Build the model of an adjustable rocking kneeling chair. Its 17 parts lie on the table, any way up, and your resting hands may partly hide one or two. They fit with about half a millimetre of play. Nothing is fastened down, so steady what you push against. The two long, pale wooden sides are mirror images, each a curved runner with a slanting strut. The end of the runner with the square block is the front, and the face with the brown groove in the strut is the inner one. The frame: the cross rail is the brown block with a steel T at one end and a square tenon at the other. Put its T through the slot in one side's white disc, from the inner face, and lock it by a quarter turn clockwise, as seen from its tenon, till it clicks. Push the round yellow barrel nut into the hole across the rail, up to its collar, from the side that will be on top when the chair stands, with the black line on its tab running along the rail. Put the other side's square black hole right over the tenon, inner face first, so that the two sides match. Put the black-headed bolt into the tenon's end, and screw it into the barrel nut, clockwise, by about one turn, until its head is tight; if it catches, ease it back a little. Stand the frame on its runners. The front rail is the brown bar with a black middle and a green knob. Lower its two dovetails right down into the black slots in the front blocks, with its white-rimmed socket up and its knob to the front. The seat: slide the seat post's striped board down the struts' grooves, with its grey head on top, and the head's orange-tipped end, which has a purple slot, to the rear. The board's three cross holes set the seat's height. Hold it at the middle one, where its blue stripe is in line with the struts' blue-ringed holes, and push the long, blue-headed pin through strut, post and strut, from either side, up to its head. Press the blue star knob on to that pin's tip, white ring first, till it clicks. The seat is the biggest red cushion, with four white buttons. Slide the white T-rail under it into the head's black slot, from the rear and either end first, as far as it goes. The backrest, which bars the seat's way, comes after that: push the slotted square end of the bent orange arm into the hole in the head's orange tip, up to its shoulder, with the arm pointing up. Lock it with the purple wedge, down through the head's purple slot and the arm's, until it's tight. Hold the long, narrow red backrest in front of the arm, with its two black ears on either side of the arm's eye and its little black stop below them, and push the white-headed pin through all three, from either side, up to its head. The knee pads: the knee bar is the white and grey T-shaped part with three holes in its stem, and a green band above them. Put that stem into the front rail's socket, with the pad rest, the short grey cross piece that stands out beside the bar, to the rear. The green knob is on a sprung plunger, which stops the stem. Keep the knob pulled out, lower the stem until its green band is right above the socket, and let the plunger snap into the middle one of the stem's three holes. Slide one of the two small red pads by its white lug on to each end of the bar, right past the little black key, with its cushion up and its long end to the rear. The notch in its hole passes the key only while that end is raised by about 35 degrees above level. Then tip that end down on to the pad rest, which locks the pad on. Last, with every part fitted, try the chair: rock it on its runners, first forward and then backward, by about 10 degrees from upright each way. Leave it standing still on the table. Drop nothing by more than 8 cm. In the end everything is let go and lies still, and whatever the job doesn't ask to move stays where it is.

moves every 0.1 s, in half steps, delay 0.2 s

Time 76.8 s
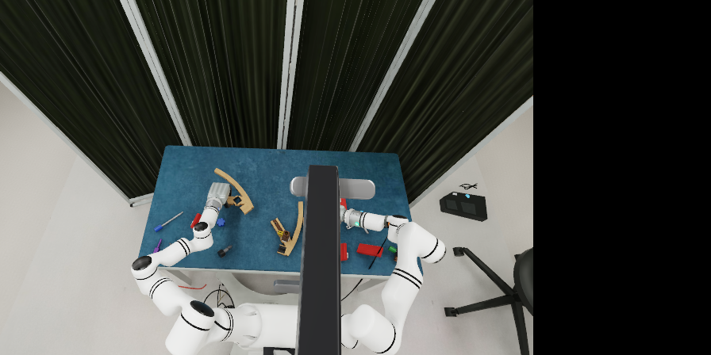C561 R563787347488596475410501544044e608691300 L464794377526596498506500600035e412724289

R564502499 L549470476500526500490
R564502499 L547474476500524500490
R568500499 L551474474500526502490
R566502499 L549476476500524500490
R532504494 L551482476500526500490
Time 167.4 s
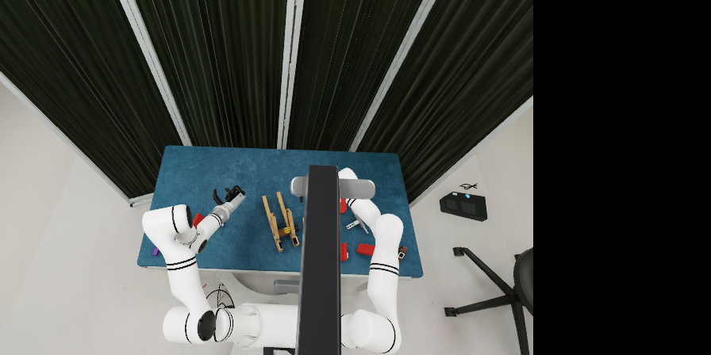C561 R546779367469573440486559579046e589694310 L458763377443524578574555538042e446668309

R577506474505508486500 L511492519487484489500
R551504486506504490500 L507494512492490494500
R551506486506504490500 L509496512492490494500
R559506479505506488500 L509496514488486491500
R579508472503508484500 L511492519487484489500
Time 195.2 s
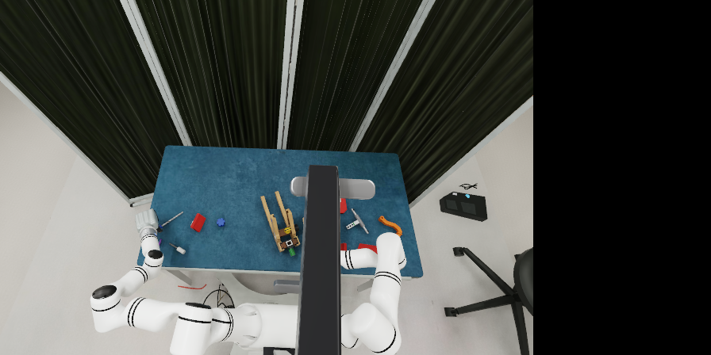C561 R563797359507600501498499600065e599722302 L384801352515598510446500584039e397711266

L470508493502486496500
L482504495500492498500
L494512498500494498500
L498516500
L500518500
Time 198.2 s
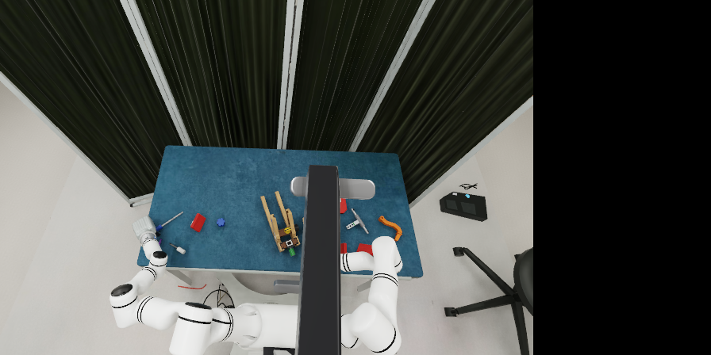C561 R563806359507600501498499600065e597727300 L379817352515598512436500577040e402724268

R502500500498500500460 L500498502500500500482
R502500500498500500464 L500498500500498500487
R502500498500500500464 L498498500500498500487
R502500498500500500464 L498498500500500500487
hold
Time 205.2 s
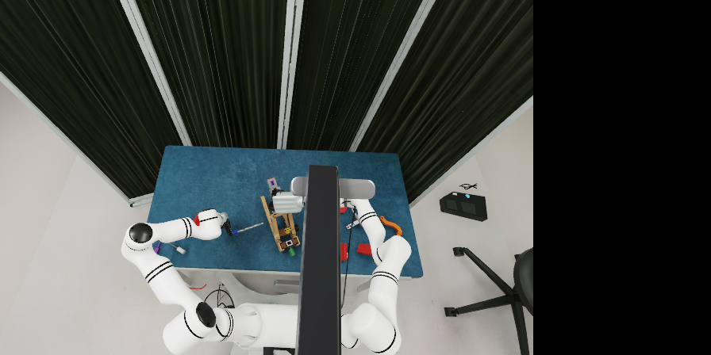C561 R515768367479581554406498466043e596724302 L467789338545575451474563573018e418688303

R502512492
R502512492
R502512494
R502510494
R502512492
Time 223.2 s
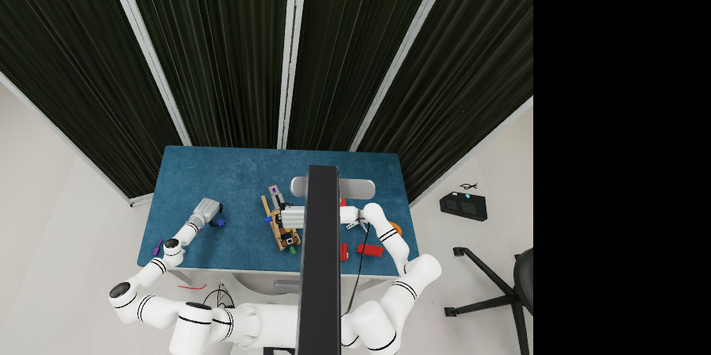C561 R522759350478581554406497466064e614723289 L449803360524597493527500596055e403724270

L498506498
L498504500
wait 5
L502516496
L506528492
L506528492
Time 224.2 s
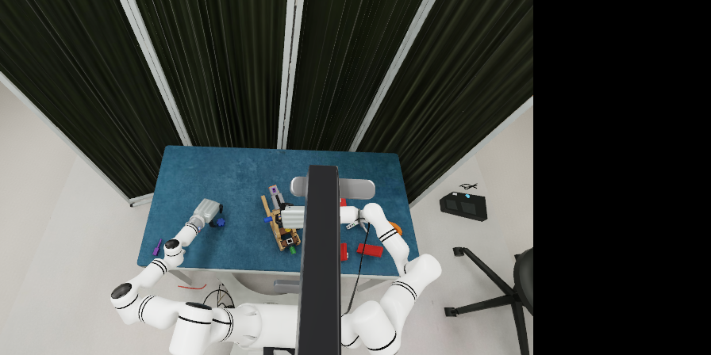C561 R522759350478581554406497466064e614723289 L449805360524597493527501596055e404726269

L504514496
L504510498
L504512500
L504516500
L504514500
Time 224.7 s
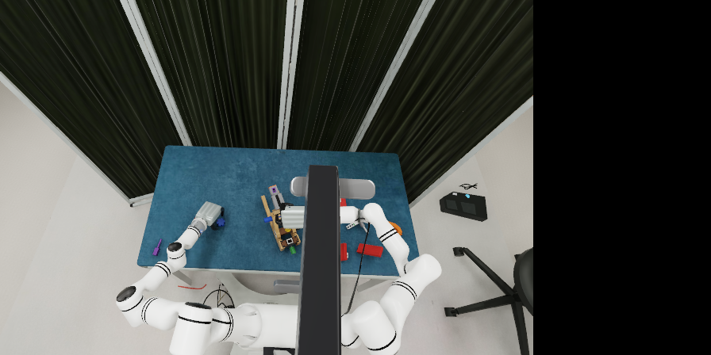C561 R522759350478581554406497466064e614723289 L451810359524597493527501596055e406731268

L504512498
L504512498
L502508500
hold
L500498500502500498460
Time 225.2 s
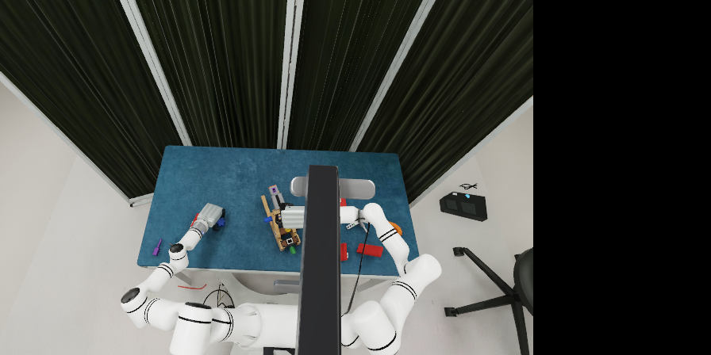C561 R522759350478581554406497466064e614723289 L451813359524597492527501596055e408734267

L500498500502500498460
L498500500500500498463
L500500500500500500470
L500500500500500500470
L500500500500500500470
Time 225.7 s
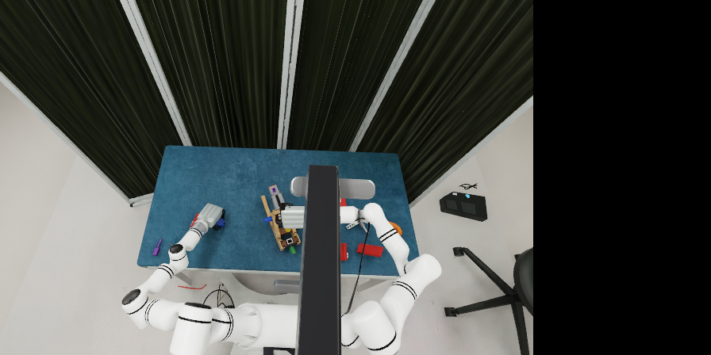C561 R522759350478581554406497466064e614723289 L451813359525597493527500596035e408734267

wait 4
L500470498
L500442498
L516442489500504502490
L529460477500506502490
L550480466500510500490
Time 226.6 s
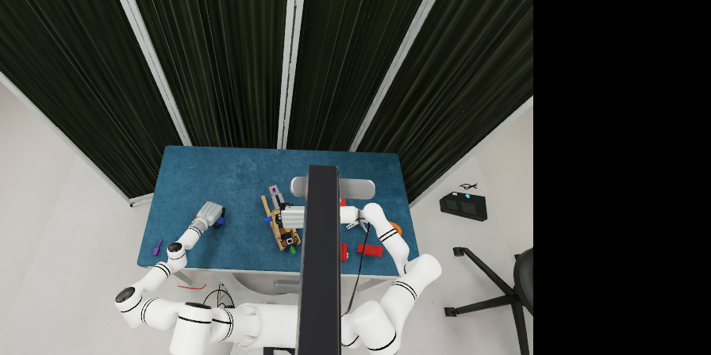C561 R522759350478581554406497466065e614723289 L454804357524597493529500596035e404729267

L552496463498512500490
L552504461498512500490
L554502463500512500490
L558502461500512500490
L558504461500512500490
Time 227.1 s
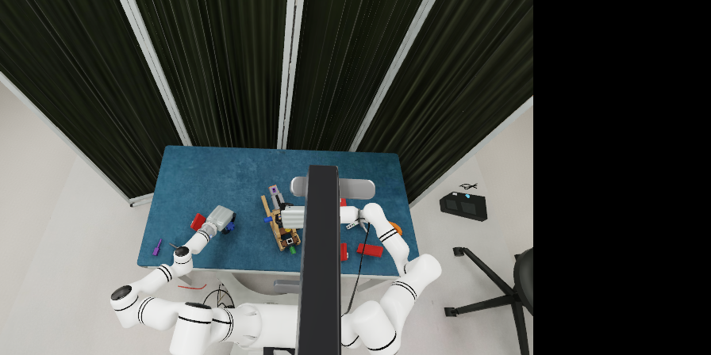C561 R522759350478581554406497466065e614723289 L468802348524597490539500592035e403727268

L558504461500512500490
L560502459500512500490
L560502461500512500490e509506518
L535502478500508500490e505500516
L525506485502508502490
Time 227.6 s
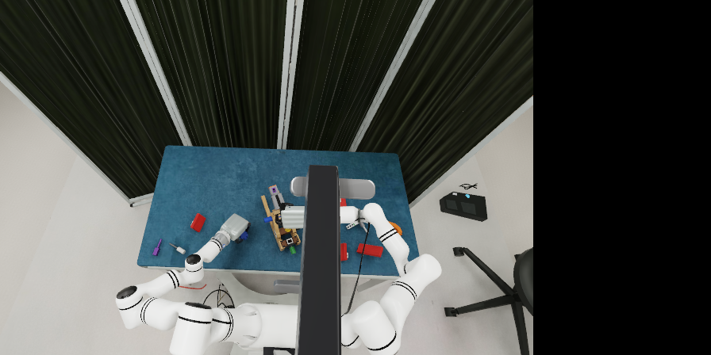C561 R522759350478581554406497466065e614723289 L482803339523596487548500588035e405730268

L527510481500506500490
L535510476498506500490
L527508483500504500490
L516502491
L504510496
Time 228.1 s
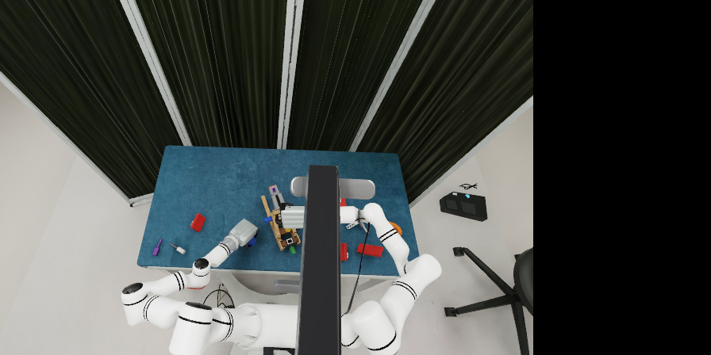C561 R522759350478581554406497466065e614723289 L489805334522597487553500585035e407732270

L500516498
L500518498
L504514498
L502514500
L502514500
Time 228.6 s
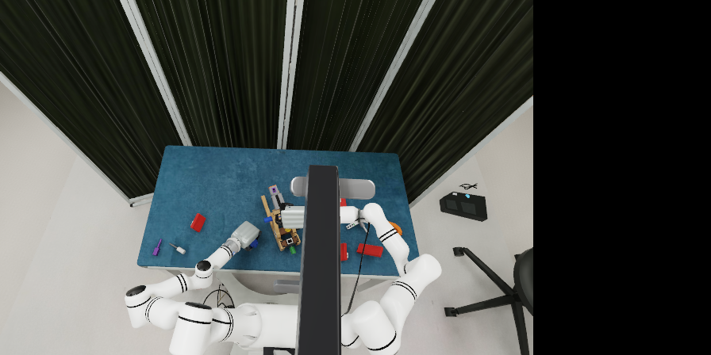C561 R522759350478581554406497466065e614723289 L490808334522597487553500585035e409735268

L500512500
L502504500
hold
hold
hold
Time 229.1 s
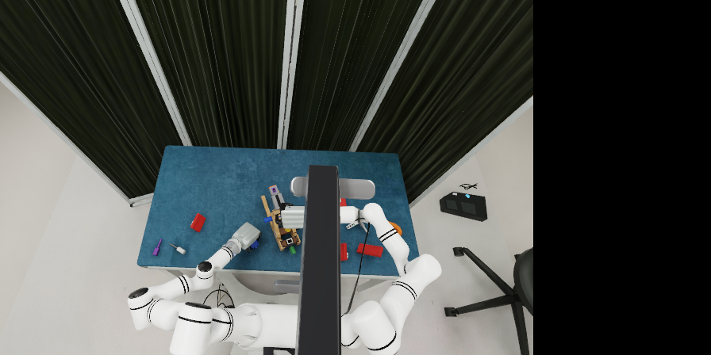C561 R522759350478581554406497466065e614723289 L490810334522597486553500585035e410737267

L500504502500502500490
L500510502500502498490
L502514504
L502512502
L502510500
L500506500
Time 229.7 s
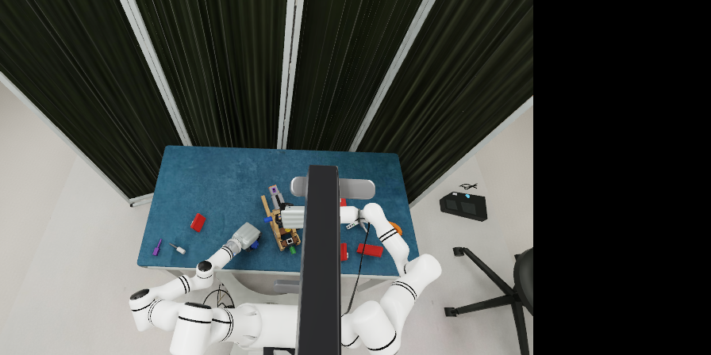C561 R522759350478581554406497466065e614723289 L490813334522597486554499584035e411738267

hold
L500500500
hold
hold
hold
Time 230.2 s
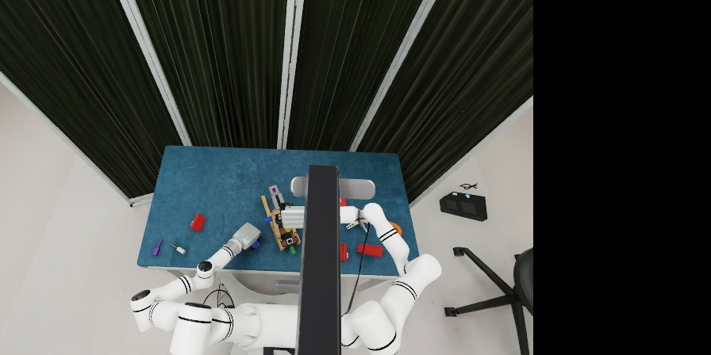C561 R522759350478581554406497466065e614723289 L491813334523596487554499584035e412739266

hold
L500500500500500500534
L500500500500500500534
L500500500500500500524
L500500500500500500507
hold
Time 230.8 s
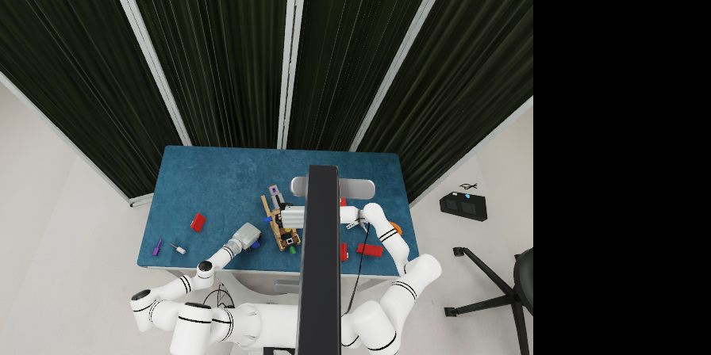C561 R522759350478581554406497466065e614723289 L491813334523596486554499584055e411738267

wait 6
L494476502
L488452507
R481522489494506498491 L485452513498496502484
R465544478490512496491 L483462517496492502484
R459554470488514497500 L485466517494492502493
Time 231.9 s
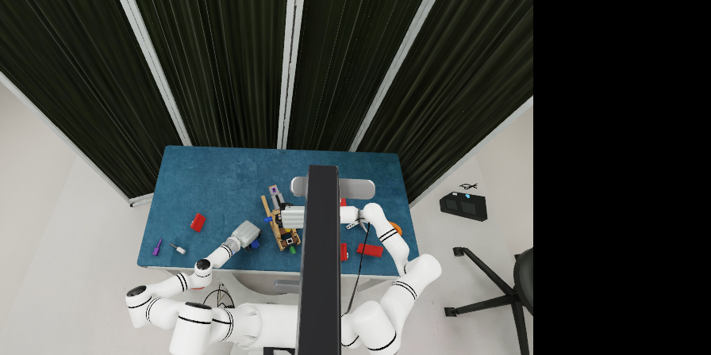C561 R521760350480582554405497468065e614724289 L489806335523596486553500585055e408733271

R459554472488514497500 L481468523490488504500
R457554474488514499500 L479468529488482507500
R457552474488514499500 L479470531488480507500
R457552472486514499500 L481470531486480505500
R455552472486514497500 L480468533486480505500e515432563
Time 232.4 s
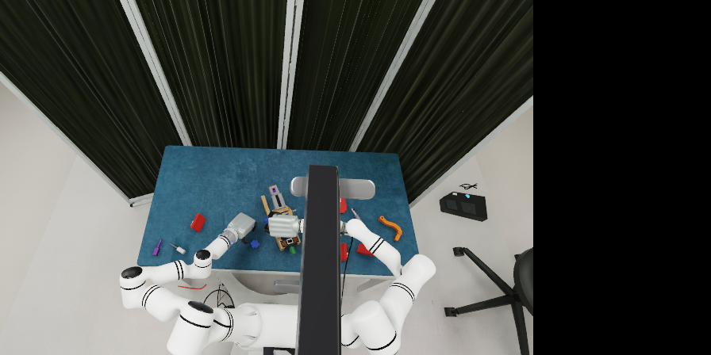C561 R510776342489589544402497482063e612727289 L484797342522595479540511591047e407718285

R455550472488512497500 L482468533486480507500
R455548472490512496500 L480470533486482509500
R455552470488514499500 L482468533486480505500
R455550470488512499500 L482466535488480505500
R455552470488512497500 L487470531486480505500
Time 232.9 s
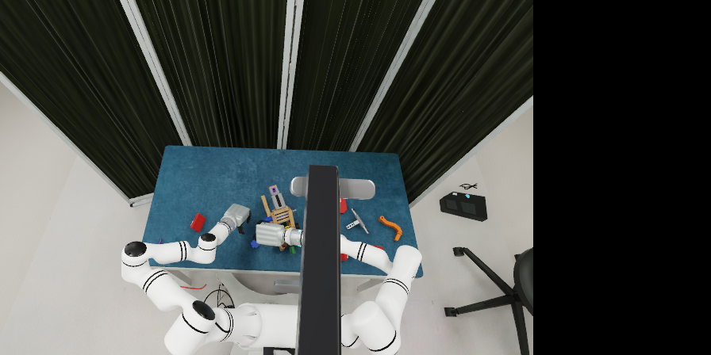C561 R500787337496594535400498495063e605726295 L480790349522594472524523594047e412704297

R457552472488514497500 L491472528486478505500
R459552474488514497500 L495472526486480505500
R475532483492508498500 L507474526482478503500
R490512492 L519474525478474499500
L539482516476472497500
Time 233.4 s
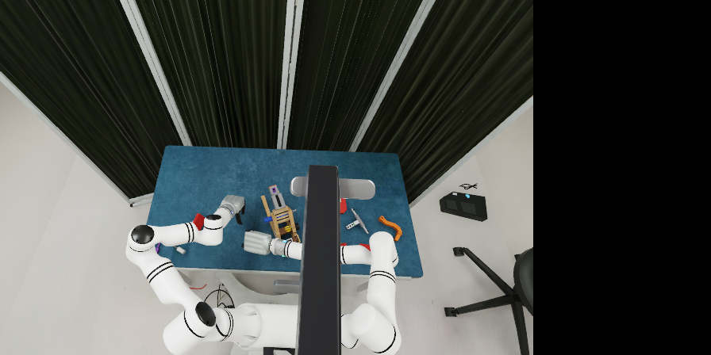C561 R491799330501597526400500505063e594724303 L477784356524590464505536593047e421693305

L553488511476472495500
L564492505474474495500
L564494503474472495500
L544498498484484495500
L538500496486488495500
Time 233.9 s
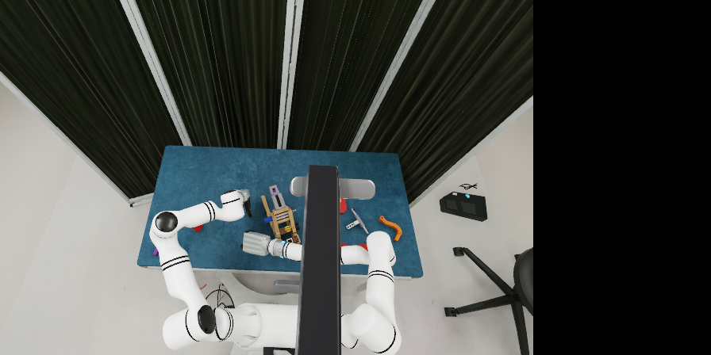C561 R491799330501597526400500505063e592725304 L488781360537580453483555582046e436689313

L534500502486484497500
L540496502486484497500
L528498499490492498500
L518506495494496498500
L516510491
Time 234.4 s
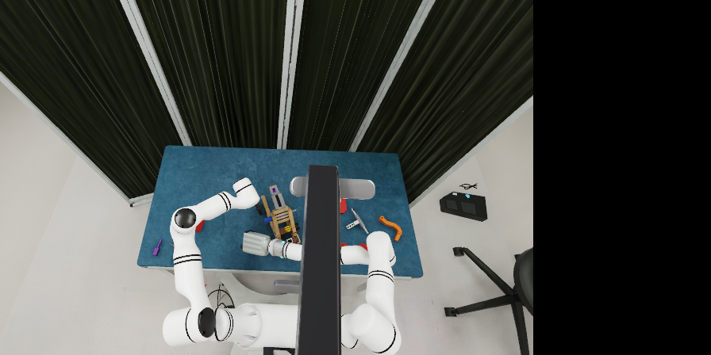C561 R491799330501597526400500505063e592725304 L496780360544574450476564573046e446692316

L514512489
L512510491498498500500
L512510493
L512510493
L508510494498500500500
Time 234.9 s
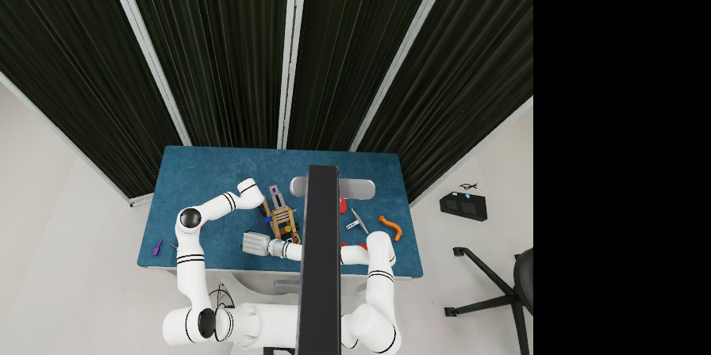C561 R491799330501597526400500505063e592725304 L499782359546573449475566571046e449693317

L504506496
hold
hold
hold
R500520506 L510512492
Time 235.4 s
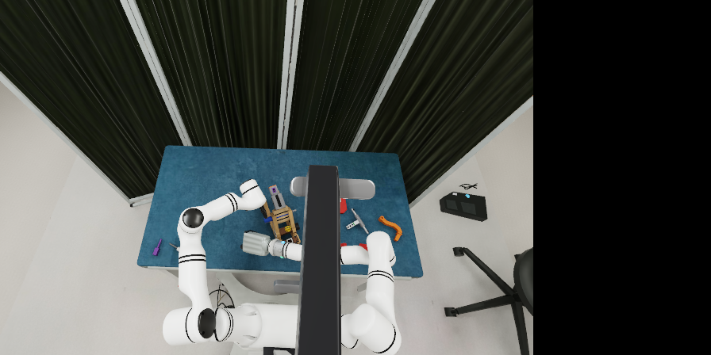C561 R491799330501597526400500505063e592726303 L500784358546573448475566571046e450694317

R498538510 L515522487
R500538506 L515520487
R498528504 L513518487
R498524506 L513518487
R500522506 L513518487
R500514502 L508512494
